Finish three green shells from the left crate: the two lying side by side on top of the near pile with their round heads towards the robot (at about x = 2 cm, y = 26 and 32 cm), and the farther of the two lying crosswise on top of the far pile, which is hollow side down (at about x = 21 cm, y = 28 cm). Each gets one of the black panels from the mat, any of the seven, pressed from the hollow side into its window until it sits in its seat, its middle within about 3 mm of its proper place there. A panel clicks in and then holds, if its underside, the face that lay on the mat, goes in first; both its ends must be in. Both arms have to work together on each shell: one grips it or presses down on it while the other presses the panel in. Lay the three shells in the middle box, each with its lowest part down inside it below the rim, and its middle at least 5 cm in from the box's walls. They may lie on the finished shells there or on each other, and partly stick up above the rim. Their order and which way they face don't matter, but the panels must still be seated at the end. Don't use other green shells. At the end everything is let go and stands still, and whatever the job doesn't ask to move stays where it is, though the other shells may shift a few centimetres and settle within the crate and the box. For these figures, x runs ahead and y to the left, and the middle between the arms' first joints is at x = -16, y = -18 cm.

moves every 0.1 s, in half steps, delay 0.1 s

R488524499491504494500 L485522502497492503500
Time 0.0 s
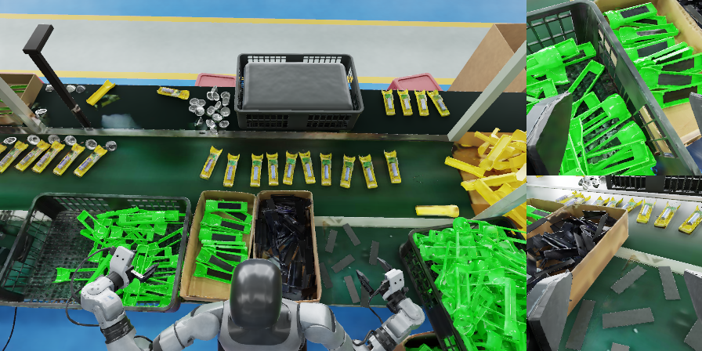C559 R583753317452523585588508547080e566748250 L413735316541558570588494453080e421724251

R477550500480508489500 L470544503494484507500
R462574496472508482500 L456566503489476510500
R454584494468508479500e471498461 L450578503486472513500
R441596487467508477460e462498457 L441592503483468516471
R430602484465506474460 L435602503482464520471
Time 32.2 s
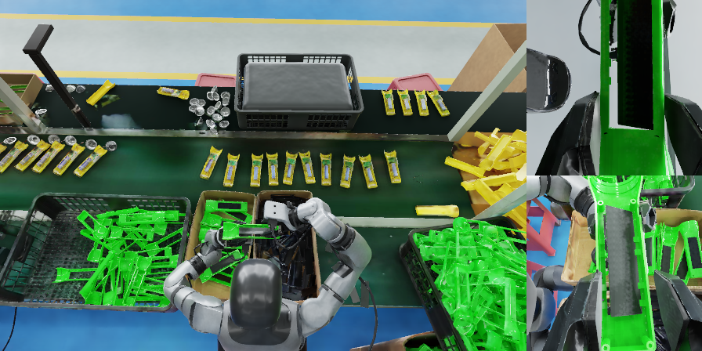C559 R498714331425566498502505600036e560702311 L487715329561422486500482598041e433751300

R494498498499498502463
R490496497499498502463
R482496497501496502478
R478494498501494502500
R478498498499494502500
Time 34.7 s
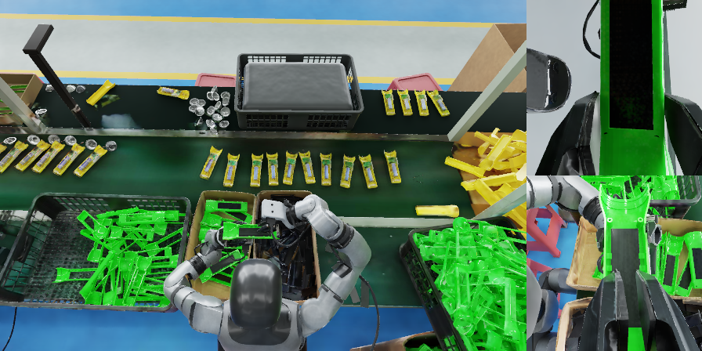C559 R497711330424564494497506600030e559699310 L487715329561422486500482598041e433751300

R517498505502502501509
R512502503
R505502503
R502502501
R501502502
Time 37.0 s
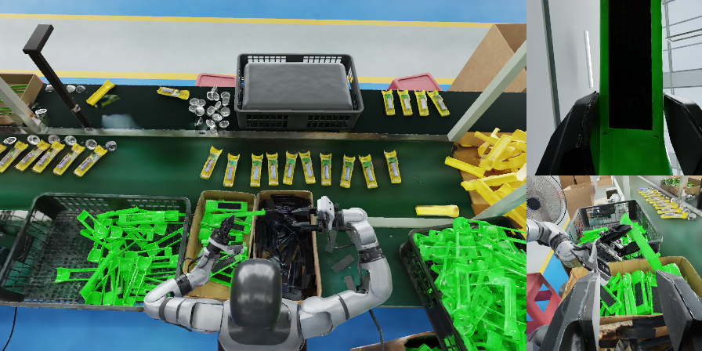C559 R524721341401507510511514598039e578721290 L474737354544462581494589545041e422744286

R568556487514538518500 L462582535398480473490
R570568479510542503500e514510415 L459588522398476473490
R570574477505544495500e506506421 L458592512395476474490
R574582472498546483500 L458590495398476473490
R575586468494546478500 L455586482398474473490e504500516
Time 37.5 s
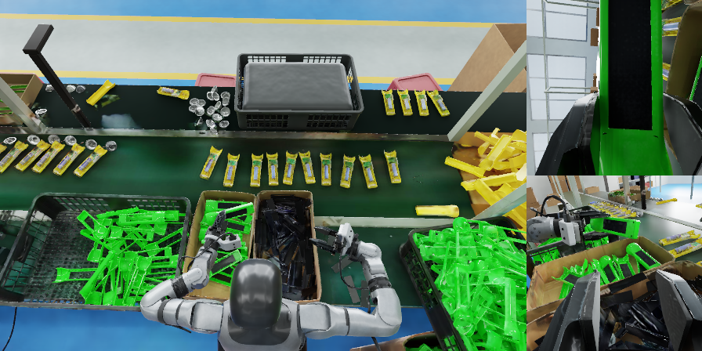C559 R540741336409506541541517590039e581724273 L466753359528520594509597477041e421743285

R576590462487546472500 L458582464399472469490e506504518
R577590458483544471500 L460572454401470468490
R579592451477546469500 L462570449407470467490
R583594445473548468500 L463570445413468469490
R587594436470550465500e485488446 L472564451429472473490
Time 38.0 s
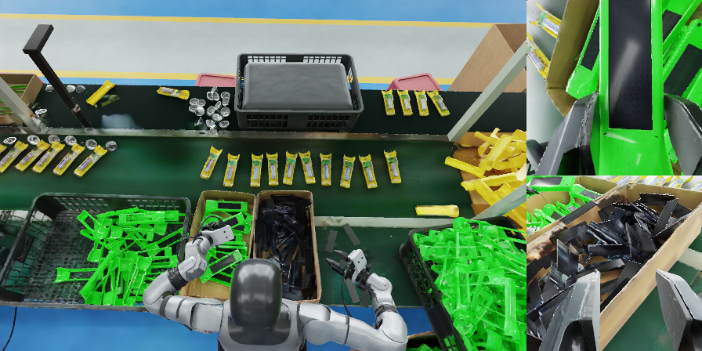C559 R560766324437537568577517562039e580719259 L458771350524578558541546421041e422742289

R587592428468550463500e485492448 L478556459444476477490
R583584427468546465500 L485550471465484484490
R573576428469540467500 L488544482478488490490
R563564434474536472500 L492526492489494495490
R557560432473534476500 L494512498
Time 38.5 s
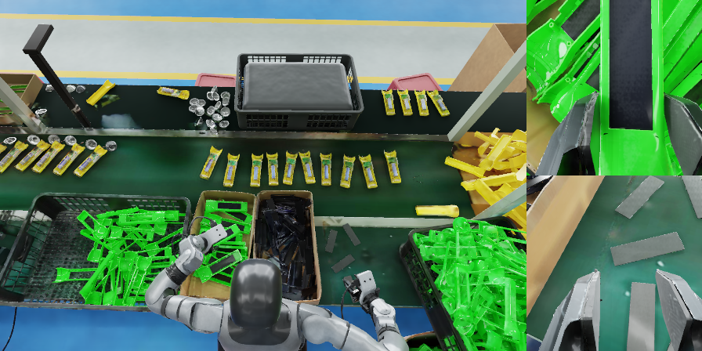C559 R578783310474564572595504531039e577717251 L456781344528588539554519418041e423743290

R535540453481522487500 L496506499
R516522471489510495500 L496504499
R503510482494504498500 L496504499
R500508484 L496504499
R500506485 L496504499
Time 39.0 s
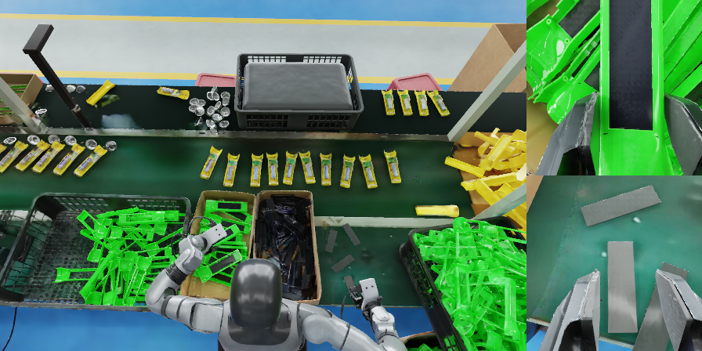C559 R582787306484570570597499523039e577717250 L455781344528588538555518418041e423744290

R499506487
R499504489
R498502493
R499500496
hold
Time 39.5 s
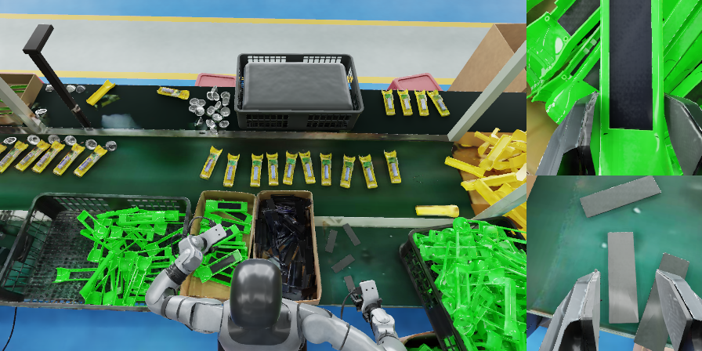C559 R582788304484571569597500522039e576717250 L455781344528588538555518418041e423744290

L500504500
L500508500
L500508500
L502510501
L501512502
L501512502
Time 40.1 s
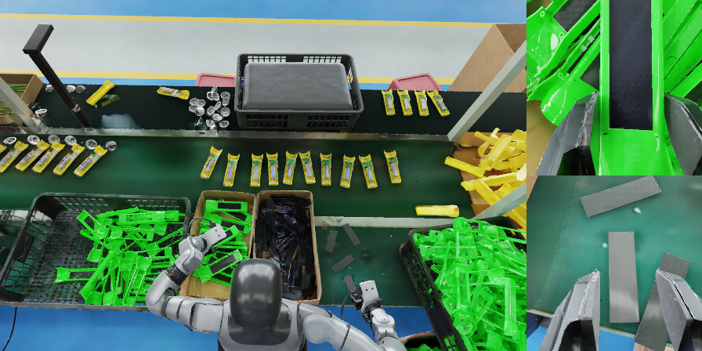C559 R582788304484571569598500522039e576717250 L455783344528588537555517418041e423744289

L499508502
L499508504
L499510504
L501512504
L499510502
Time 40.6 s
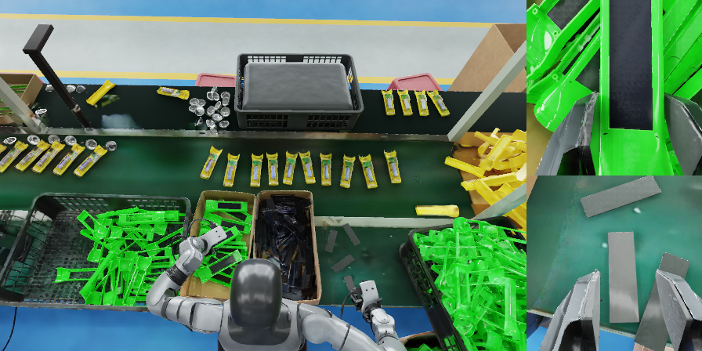C559 R582788304484571569598500522039e576717250 L455785344529588538554517418041e424745289

L500500500
L500500500500500500490
hold
hold
hold
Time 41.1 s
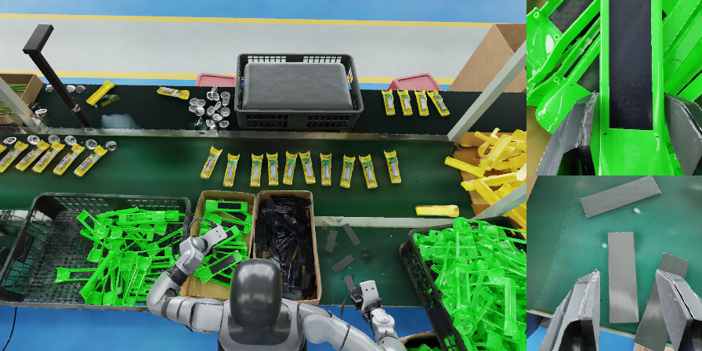C559 R582788304485571569598500522039e576717250 L456785344529588538554518418041e424746289

hold
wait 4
L498496499500500500507
L499492498
L497476495500500500514
L495462495500500500512
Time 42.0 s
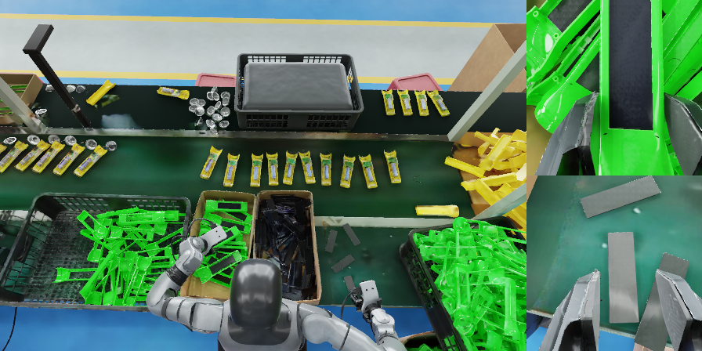C559 R582788304485571569598500522039e576717250 L455784344528588538554518418045e423745289

L495442497502500499508
L492426498503498497500
L479420511508488494500
L467420522509480490500
L445430543515464481500
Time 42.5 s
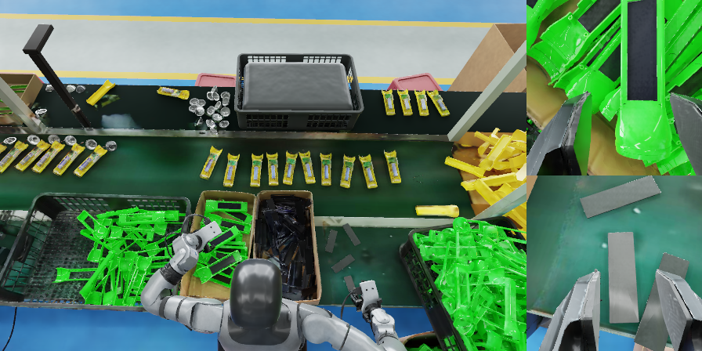C559 R582788304485571569598500522039e576717250 L451771344528586542560519422053e422740289

L426436559519450476500
L406452574525434469500
L389464582530422466500
L375474583533412463500
L368478577533408463500
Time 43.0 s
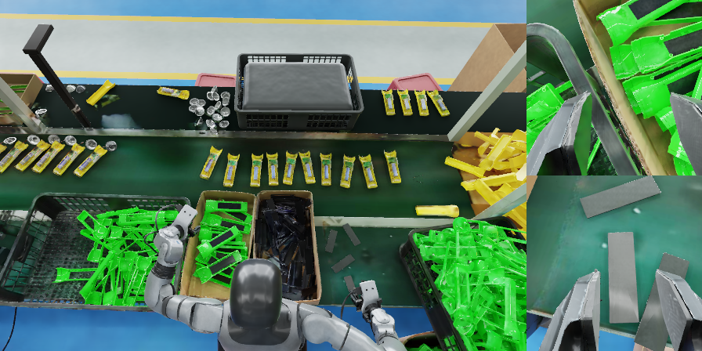C559 R582788304485571569598500522039e576717250 L435763358522573564589512456053e424743291

L368488560531406461500
L371496549529404462500
L378504532525402461500
L387508522522402462500
L399514506520404462500
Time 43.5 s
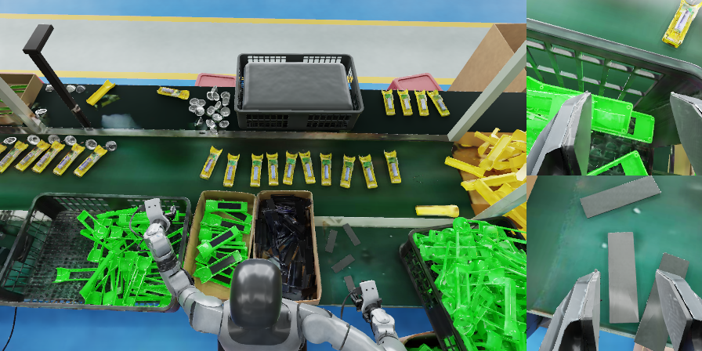C559 R582788304485571569598500522039e576717250 L409763370487556582595483527053e436752301

L410518497520404462500
L425524486517406461500
L439526482517406459500
L454524479514414462500
L466522481512422464500
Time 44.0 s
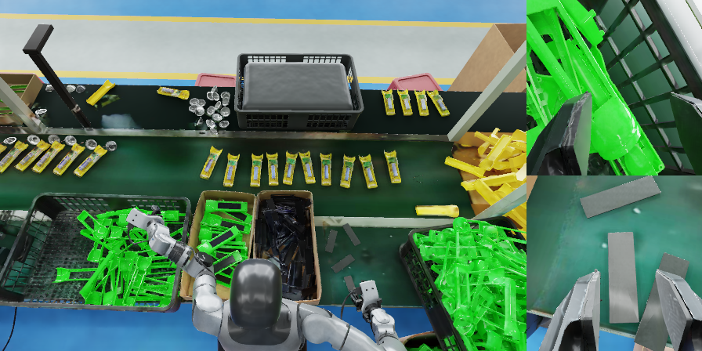C559 R582788304485571569598500522039e576717250 L392771367450558564542452576053e450749313

L477514486510436470500
L484508490511446474500
L493492504510468486500
L496476514509488498500
L497466520507500506500
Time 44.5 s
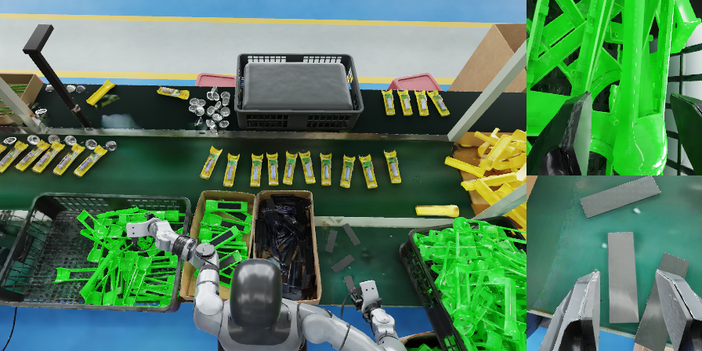C559 R582788304485571569598500522039e576717250 L389781361443571542493445583053e454743318

L494460521508502510500
L494460521508502510500
L494460521508504510500
L497468518504504507500
L499480512503502505500
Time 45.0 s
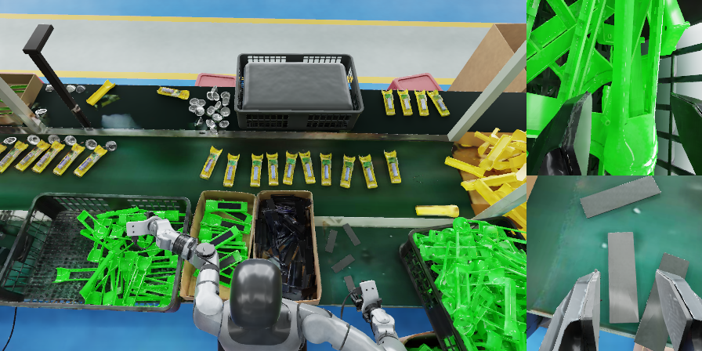C559 R582788304485571569598500522039e576717250 L389777363441568544496443582053e454743318

L497488505
L498496501
hold
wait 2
R498512501 L499510504501502498500
R498524501500498500500 L498522508501504498500
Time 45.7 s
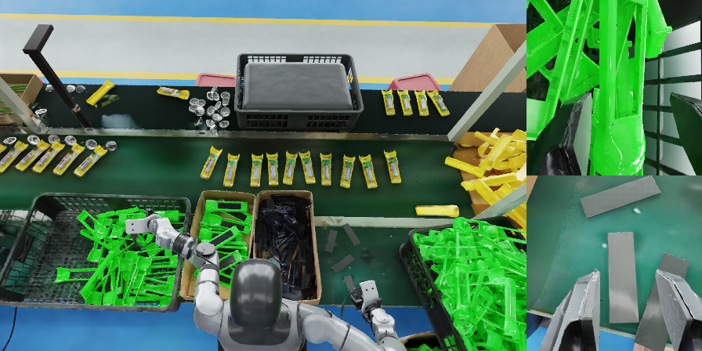C559 R582788305484570569598500522039e576718250 L388776364441567544496443582053e453743318

R496538499 L494534515503506497500
R498548491496496499500 L493544517
R497548489496496501500 L493540519
R497544487496496501500 L495536517
R499536489494496498500 L496524509
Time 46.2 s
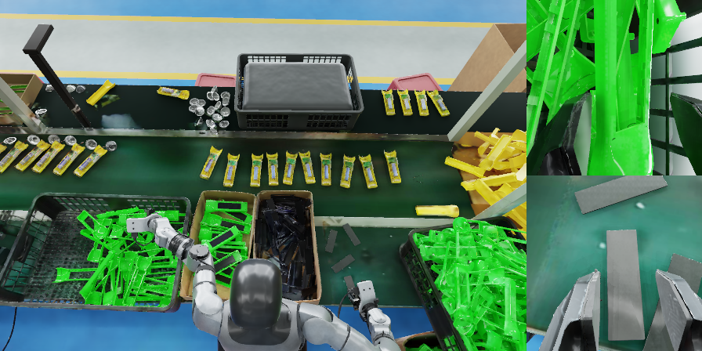C559 R582796306484569571598501522039e576726249 L387782368442567547499441581053e449743317

R498528491496496499500 L498518501
R498522493 L501512498
R498518493 L497510495
R496516491 L496508493
R497516489492498500500 L496506493
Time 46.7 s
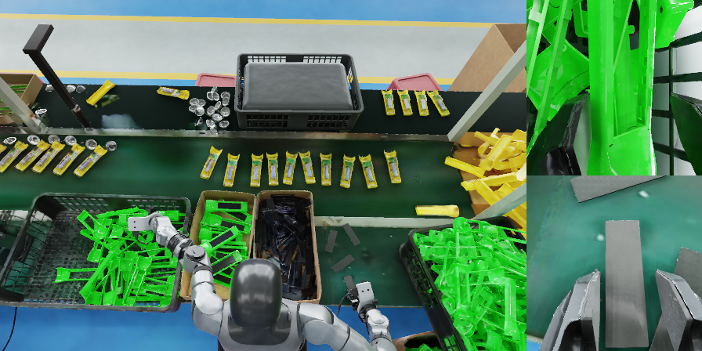C559 R582799306483568572597500523039e575730250 L387783369443567548499441581053e446743316

R497516487492500500461 L497504495500500500460
R495514486492498500461 L499502498500500500460
R497514487492500500473 L499502498500500500460
R497514487492498500473 L500500500500500500461
R497514487492498500473 L500500500500500500461
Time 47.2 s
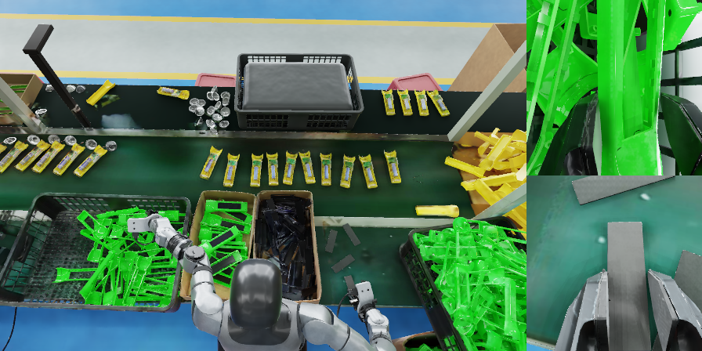C559 R581799307483567572597500524028e575730250 L387784369443567547498441581039e447743316

R497514487492498500490 L500500500498500499461
R497502487492500500490 L504488493
R497490487492500500490 L507474483
R499472487492500500490 L508448477
R499454498 L507428475
R497434510 L504422478
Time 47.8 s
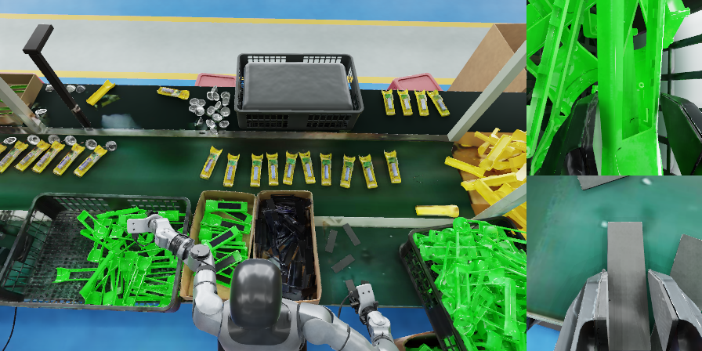C559 R582796302483572567597501523028e576724249 L388778366444568547497441581039e451743317

R495426517 L504428485
R495428519508498500490 L502454492
R494434523508498500490 L504476499
R496456522508498500490 L503490503
R497476520506498502490e495494495 L503492505
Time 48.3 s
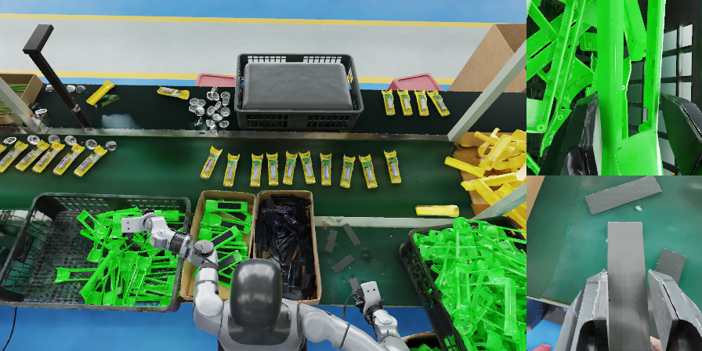C559 R582783303483572567597500524028e576712250 L388770363443568546497442581039e453740319

R498490514e496506491 L502492507
R497498503 L502492507
R496502501 L503494505
L503496503
hold
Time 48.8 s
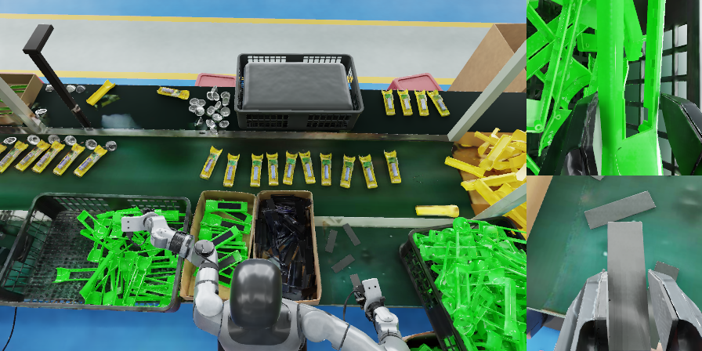C559 R582782305484571569597500523028e576712249 L389769363443568547498442581039e453739320

hold
hold
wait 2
R491494512505496505490 L510482503490512514490
R481488524510490509490 L520464503480522530490
R473482538513484514490 L533442507471534548490
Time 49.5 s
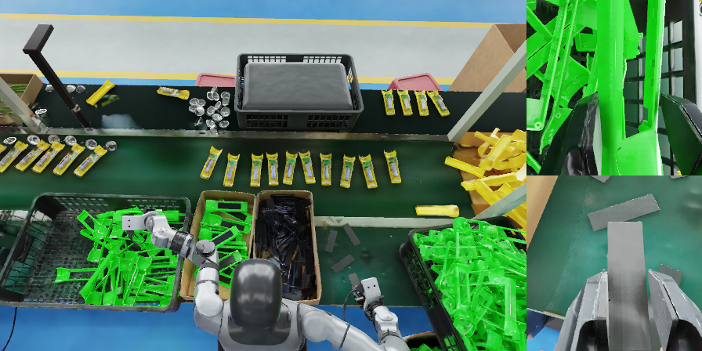C559 R580781307479569570596502527028e576713250 L391766364441566547507446584039e455741319

R469478546514482516490 L539430508466540557490
R463472552515478521490 L554410516463544571490
R459468555517474523490 L565398521462546581490
R456464557517472523490 L582392528463546592490
R457462555515472521490 L587388531469542595490
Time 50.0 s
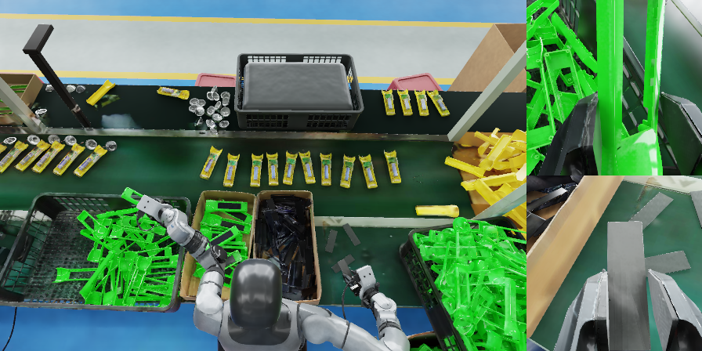C559 R572776317458556572589511544028e578717254 L401750368429548552550481585039e459746317

R455456554513470520490 L599390532476538599490
R455454554514468518490 L603394531480536600490
R453448554514468518490 L605402524487530602490
R453444554512468516490 L606410520489526603490
R451438551510468515490 L608422514496522602490
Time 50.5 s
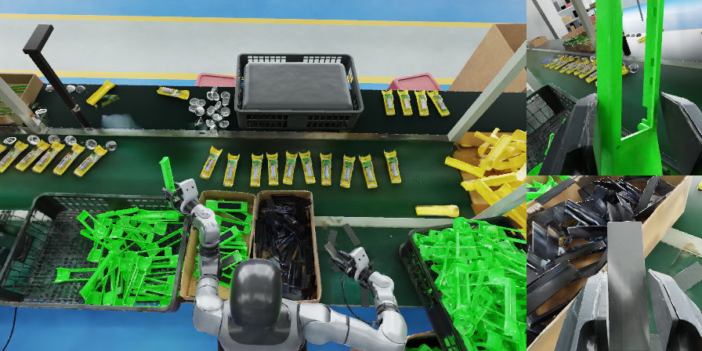C559 R559764331432538562571516568028e580722264 L426726376430497571562547563039e454752312

R449432551511466513490 L606426507502520604490
R448426546510466511490 L606442497510520602490
R447420546510466509490 L603446488517520602490
R441412542509466506490 L604458474526524596490
R437404541507466506490 L603464463533528594490e447498465
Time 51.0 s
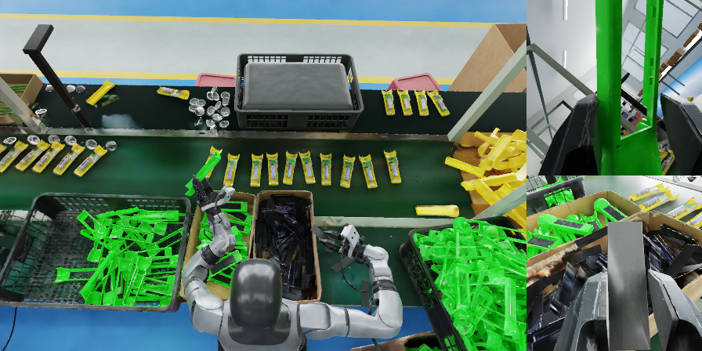C559 R546747342414526544548512587028e580724277 L451715376468449580519579558039e443751307

R430400537506468502490 L604480445540538583490e448500455
R427400534502468499490 L603484432548546577490
R418400530500472492490 L590494425547550564490
R412404528498474485490 L584500423544552553490
R401418523496480474490 L565506428535546538490
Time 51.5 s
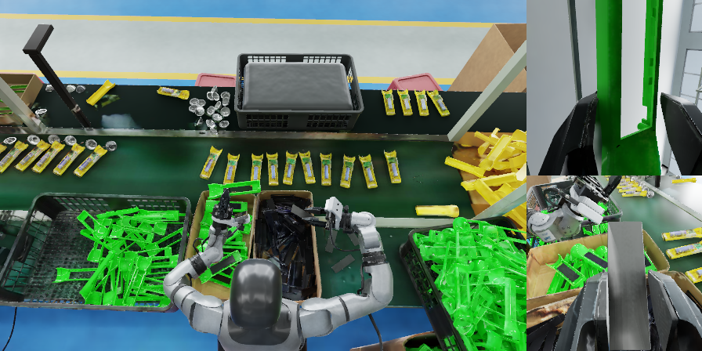C559 R526724350406526520523506597028e575720295 L476717363533429562502566575039e433749300

R395430522495486465490 L553506433530542529490
R396452518495494457490 L523496461521524514490
R398468519495500455490 L498486483514506504490
R412490518499506458490 L484478498511496497490
R425500517501508465490 L481474501511494497490
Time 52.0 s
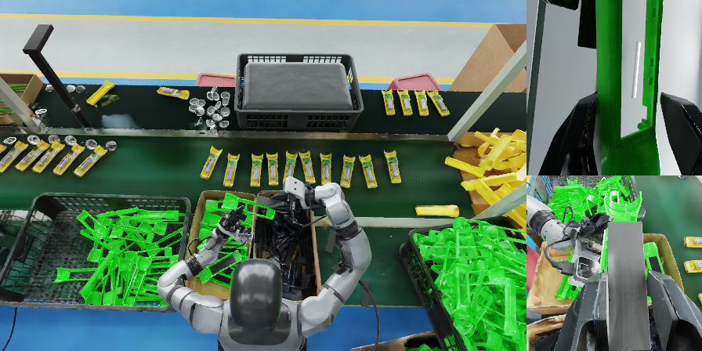C559 R501713352415552509512503599028e560708312 L485721355554430546510560579039e430747299

R448506515502508476490 L481474501509494496490
R460504512504506486490 L481476503509492496490
R481496509505506495490 L482478504507494496490
R491486504506502500490 L489486503505496497490
R497480503506502502490 L493494502
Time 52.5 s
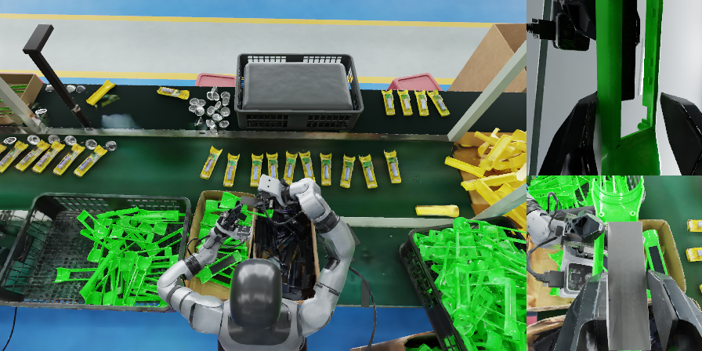C559 R493717354422562511516503599028e551704317 L483718355552427544509557582039e430747299

R498480501506500502490 L498498501
R498480501508500502490
R498478501508500502490
R498482499506500502490
R500488500
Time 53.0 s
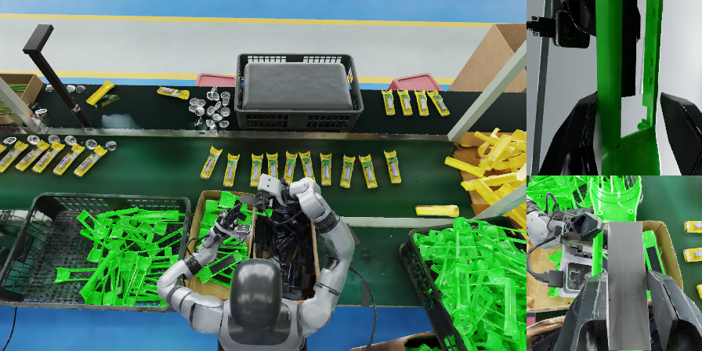C559 R492715354422562512516502599028e551703317 L483717355552427544509556582039e430747299

R500494500
hold
hold
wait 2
R498504501502502499490
R493508502
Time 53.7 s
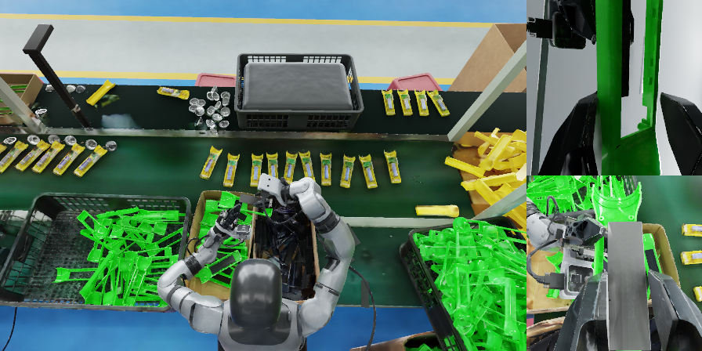C559 R493714354422561513517500599028e551703317 L483717355552427544509556582039e430747299

R487512501504502499490
R484516498
R481516493502498499490
R480512489
R483508485
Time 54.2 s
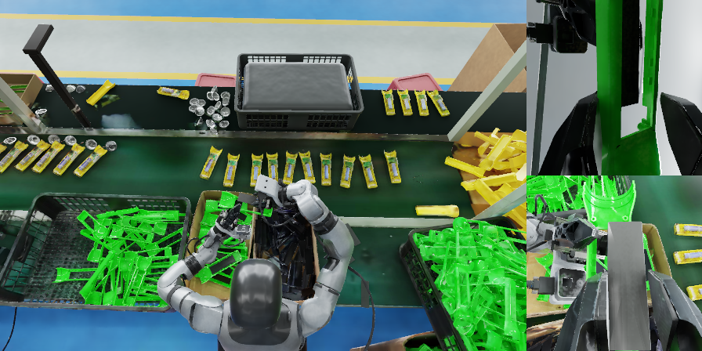C559 R490716355423562517519496598028e550704317 L483717355552427544509556582039e430747299

R486506484
R489506487498498501514
R492506492498498501509
R495504495498498501507
R495504495
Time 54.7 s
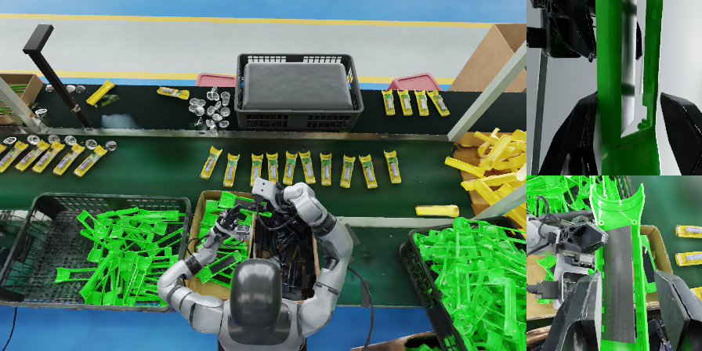C559 R489716354423562518519496598037e550705318 L483717355552427544509556582039e430747299

R495504495
R495504495
R497502495498498499463
R499500498500500500463
R499498498500500500478
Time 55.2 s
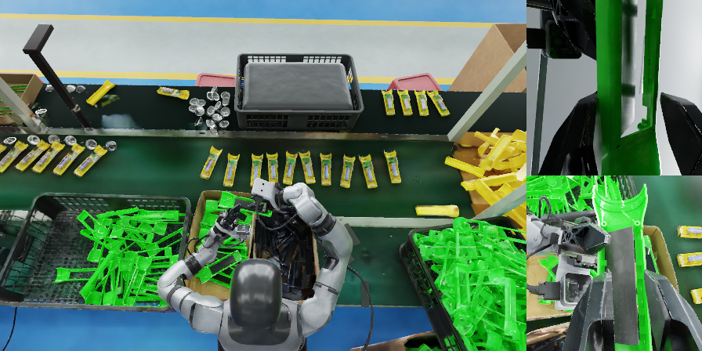C559 R489717353423562517519497598002e550705318 L483717355552427544509556582039e430747299

R498494499
R498498501
R496500501
R493508502
R493514504
